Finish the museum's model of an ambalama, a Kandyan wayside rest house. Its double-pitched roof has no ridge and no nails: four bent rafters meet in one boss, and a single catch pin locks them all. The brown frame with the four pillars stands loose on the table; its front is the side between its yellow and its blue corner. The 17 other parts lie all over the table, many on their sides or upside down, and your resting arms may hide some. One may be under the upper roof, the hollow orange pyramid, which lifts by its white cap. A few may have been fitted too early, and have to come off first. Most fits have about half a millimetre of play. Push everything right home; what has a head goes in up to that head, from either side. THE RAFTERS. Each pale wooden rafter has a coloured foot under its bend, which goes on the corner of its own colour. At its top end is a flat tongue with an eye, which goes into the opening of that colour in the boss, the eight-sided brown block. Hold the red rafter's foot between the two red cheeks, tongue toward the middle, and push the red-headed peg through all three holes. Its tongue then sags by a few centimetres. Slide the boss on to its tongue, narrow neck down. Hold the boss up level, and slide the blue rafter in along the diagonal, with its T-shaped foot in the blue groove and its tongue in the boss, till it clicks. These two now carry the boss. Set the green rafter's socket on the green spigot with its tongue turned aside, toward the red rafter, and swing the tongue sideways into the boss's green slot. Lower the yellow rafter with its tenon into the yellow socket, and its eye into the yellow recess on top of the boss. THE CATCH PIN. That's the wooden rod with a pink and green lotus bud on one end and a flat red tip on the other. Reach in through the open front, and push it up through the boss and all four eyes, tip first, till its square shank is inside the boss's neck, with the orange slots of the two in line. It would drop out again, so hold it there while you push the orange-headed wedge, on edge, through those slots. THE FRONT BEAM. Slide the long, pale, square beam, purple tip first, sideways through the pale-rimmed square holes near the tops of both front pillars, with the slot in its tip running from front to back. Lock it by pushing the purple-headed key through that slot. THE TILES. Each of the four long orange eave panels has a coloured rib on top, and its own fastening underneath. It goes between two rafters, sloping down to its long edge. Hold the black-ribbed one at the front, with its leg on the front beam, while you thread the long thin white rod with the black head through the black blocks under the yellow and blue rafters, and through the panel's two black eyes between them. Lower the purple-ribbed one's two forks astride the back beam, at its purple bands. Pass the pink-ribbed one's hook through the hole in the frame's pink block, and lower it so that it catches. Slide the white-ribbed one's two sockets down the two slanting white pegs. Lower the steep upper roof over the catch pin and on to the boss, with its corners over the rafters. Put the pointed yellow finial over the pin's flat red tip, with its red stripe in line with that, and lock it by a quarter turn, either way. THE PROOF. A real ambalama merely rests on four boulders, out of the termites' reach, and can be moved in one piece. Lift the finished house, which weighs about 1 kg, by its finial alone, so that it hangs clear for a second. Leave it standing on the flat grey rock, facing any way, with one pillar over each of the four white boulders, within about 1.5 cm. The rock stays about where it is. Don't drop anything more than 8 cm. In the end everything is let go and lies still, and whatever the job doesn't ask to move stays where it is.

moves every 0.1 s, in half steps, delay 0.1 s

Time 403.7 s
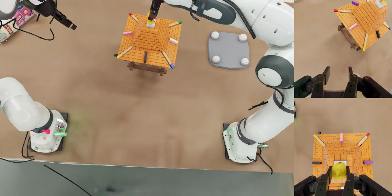C569 R507698423477597502520502598034e608641336 L419701410547588507563472428045e327644302

R498486501
R498486501
R498486501
R500490500
R500496497
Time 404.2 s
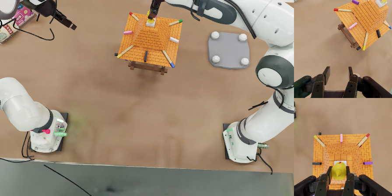C569 R507696424476597503520502598034e608641336 L419701410547588507563472428045e327644302

hold
hold
hold
hold
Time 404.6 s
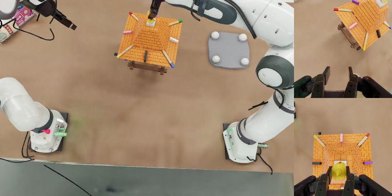C569 R507696424476597503520502598034e608641336 L419701410547588507563472428045e327644302

hold
hold
hold
hold
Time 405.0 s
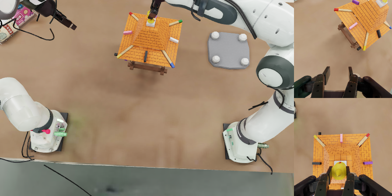C569 R507696423476597503520502598034e608641336 L419701410547588507563472428045e327644302

hold
hold
hold
hold
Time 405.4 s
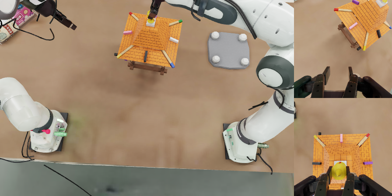C569 R507696423476597503520502598034e608641336 L419701410547588507563472428045e327644302

hold
hold
hold
hold
hold
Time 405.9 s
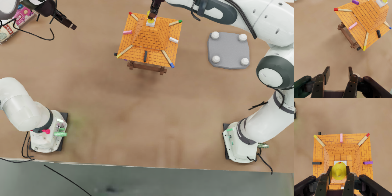C569 R507696423476597503520502598034e608641336 L419701410547588507563472428045e327644302

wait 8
R501500502
R504500502
R508500501
R515500503
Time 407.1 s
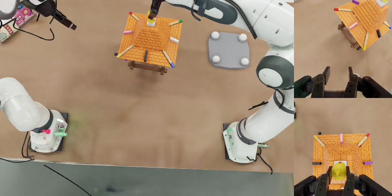C569 R508696423476597503520502598034e608640335 L419701410547588507563472428045e327644302

R521500503
R531500506
R535500505
R546500506
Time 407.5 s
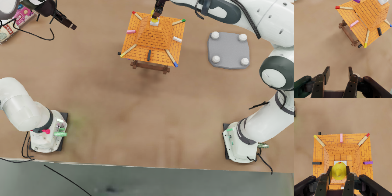C569 R513696424476597503520502598034e611639334 L419701410547588507563472428045e327644302

R552500507501498502490
R563502510
R567502509500498500490
R541502505
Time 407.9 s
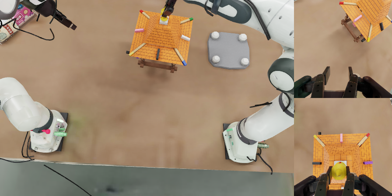C569 R525696426475597504519501598034e616636329 L419701410547588507563472428045e327644302

R539500504
R552500507500498500490
R560500507
R558498507
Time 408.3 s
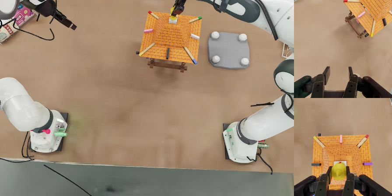C569 R533696428476597504518501598034e619635327 L419701410547588507563472428045e327644302

R555502507500496500490
R567502509
R570500510
R565500506
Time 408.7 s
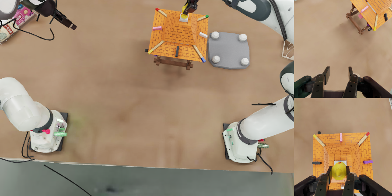C569 R549696431475597503517501599034e623633322 L419701410547588507563472428045e327644302

R567502509499498498490
R542502504
R539500504
R551500505500498500490
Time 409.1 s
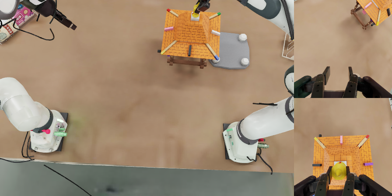C569 R560696432476597503516501599034e626633320 L419701410547588507563472428045e327644302

R576500510
R549498506
R541500505500496500490
R553502505
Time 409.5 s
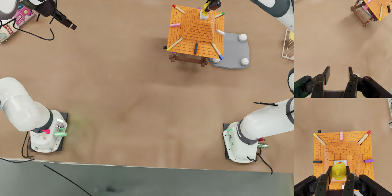C569 R572696434475597503515501599034e628632318 L419701410547588507563472428045e327644302

R579502511
R548498505
R538500505
R552502509500498500490
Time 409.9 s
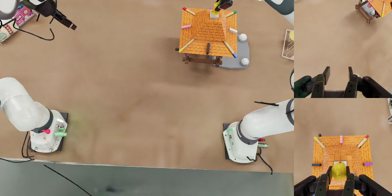C569 R584697436475597503514501599034e630632317 L419701410547588507563472428045e327644302

R577502512
R547500503
R535500502499498498490
R551502505
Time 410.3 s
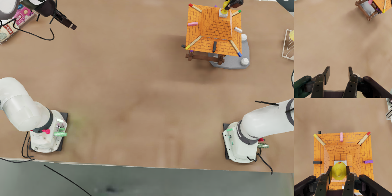C569 R596697438475597503513500599034e632632317 L419701410547588507563472428045e327644302

R571504511499498498490
R569502511
R560502513500496500490
R553502511
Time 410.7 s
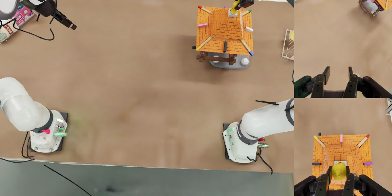C569 R609698440475597503511500599034e633632318 L419701410547588507563472428045e327644302

R554502510
R552502509
R540500508
R536502506497498500490
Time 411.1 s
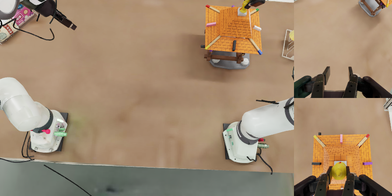C569 R621699442475597503511500599034e634632319 L419701410547588507563472428045e327644302

R529502507
R534502506
R528500506
R519498505
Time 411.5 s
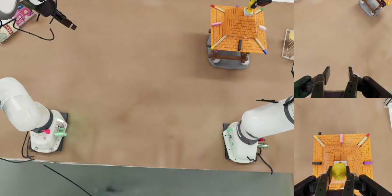C569 R628699443475597502510501599034e635633322 L419701410547588507563472428045e327644302

R521500503
R514502501499498498490
R508500501
R510500502
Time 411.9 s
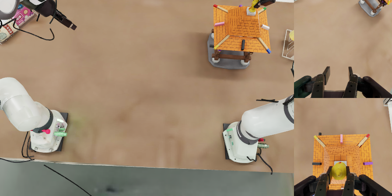C569 R632699444475597502509500600034e635633322 L419701410547588507563472428045e327644302

R517500504
R511500504
R507500502
R506500501
